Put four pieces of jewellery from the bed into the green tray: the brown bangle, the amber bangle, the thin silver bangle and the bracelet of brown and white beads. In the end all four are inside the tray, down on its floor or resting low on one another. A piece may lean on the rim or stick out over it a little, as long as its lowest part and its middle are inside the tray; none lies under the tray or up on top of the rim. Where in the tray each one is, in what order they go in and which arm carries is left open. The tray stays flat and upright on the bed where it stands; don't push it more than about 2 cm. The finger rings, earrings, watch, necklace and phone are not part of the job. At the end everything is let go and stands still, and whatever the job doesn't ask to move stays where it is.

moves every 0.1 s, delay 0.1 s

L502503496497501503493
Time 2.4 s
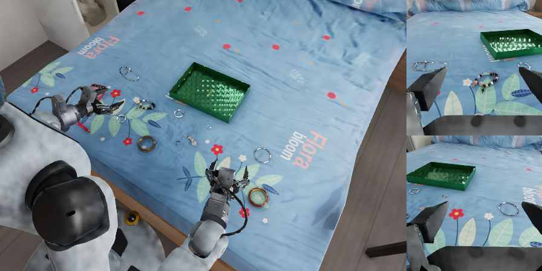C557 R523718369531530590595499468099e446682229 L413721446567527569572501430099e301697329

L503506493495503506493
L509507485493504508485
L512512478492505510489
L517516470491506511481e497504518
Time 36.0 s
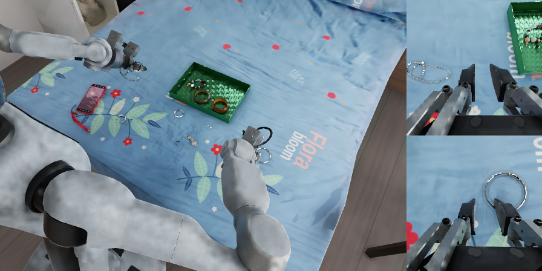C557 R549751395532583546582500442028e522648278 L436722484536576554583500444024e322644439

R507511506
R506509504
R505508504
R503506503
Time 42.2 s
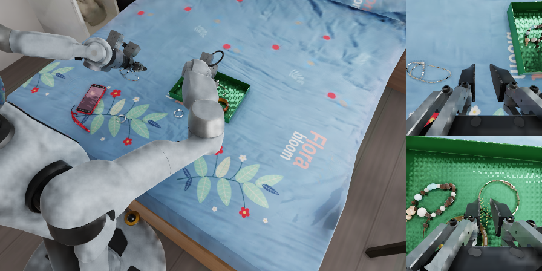C557 R512743476525583550590498457017e503653351 L436722484536576554583500444024e322644439

R473458454
R469467446e533482456
R468472445e528484458
R473482450
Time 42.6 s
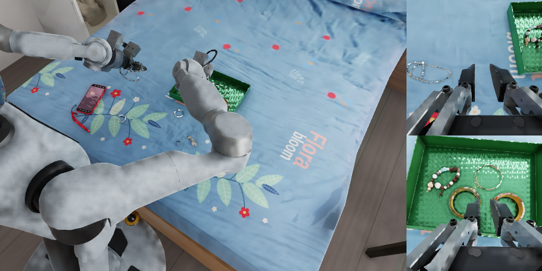C557 R503728456525583550590499457017e515647336 L436722484536576554583500444024e322644439

R477489457
R483494471
R489497481
R495499491
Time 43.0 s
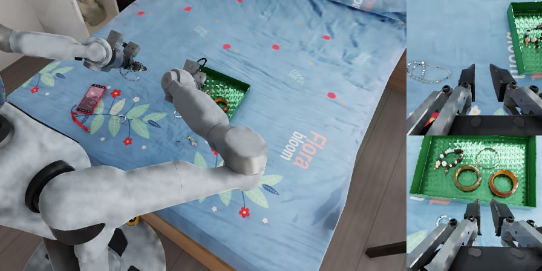C557 R497725444524583551591499459017e520645327 L436722484536576554583500444024e322644439

R499501496
R500501498
R500501498
R500501498
hold
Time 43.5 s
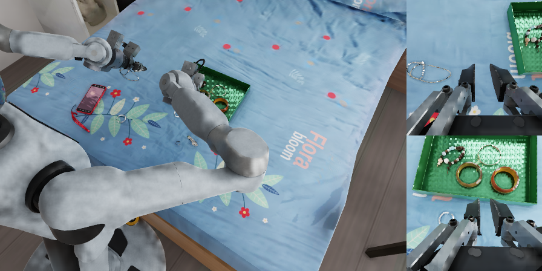C557 R496725443523583551591500459017e521644326 L436722484536576554583500444024e322644439

hold
hold
hold
hold
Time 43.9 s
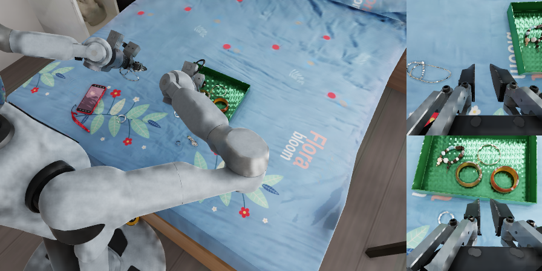C557 R496725443524583551591500458017e521644326 L436722484536576554583500444024e322644439

hold
hold
hold
hold
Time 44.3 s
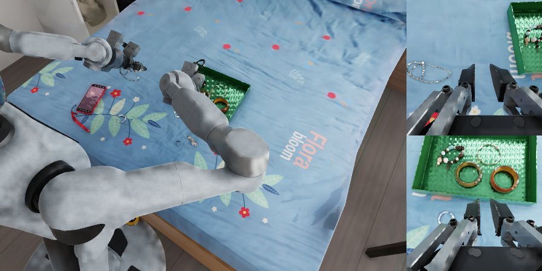C557 R496725443524583551591500458017e521644326 L436722484536576554583500444024e322644439

hold
hold
hold
hold
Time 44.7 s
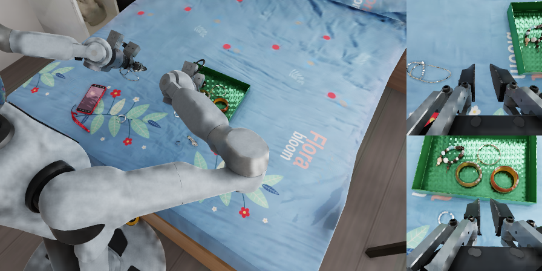C557 R496725443524583551591500458017e521644326 L436722484536576554583500444024e322644439

done
